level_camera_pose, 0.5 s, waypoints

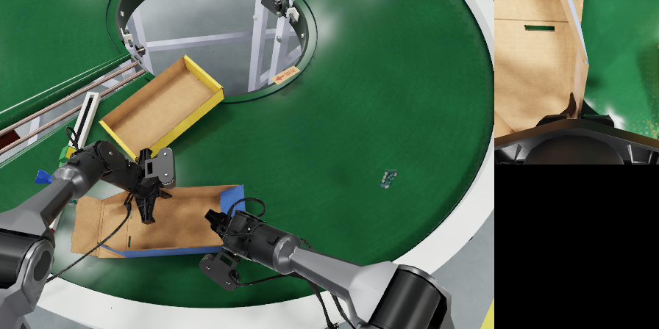R 29 806 265, 1 96 28, 82 16 -55, 74. L -139 821 372, 44 89 11, -13 -6 99, 3. Camera 850, 5 88 48, 100 -5 0
R507702316501596528582516445074 L465705343544589511487494599003

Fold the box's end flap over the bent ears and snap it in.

R511701319504593536598504479064 L467707342545589510485496599000
